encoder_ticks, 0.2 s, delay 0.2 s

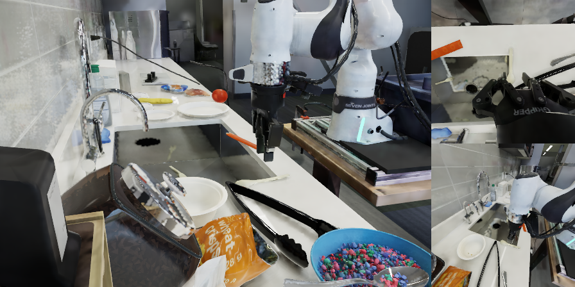R joints -2 4 32 -151 -6 156 35, 368 224 249, 0 1 -100, -1 100 1, 49. Camera 639 931 553, -20 -92 -35, -98 21 0
2020,2094,2417,329,1975,3824,2442,49

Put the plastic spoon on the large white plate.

2023,2106,2418,307,1948,3852,2456,50
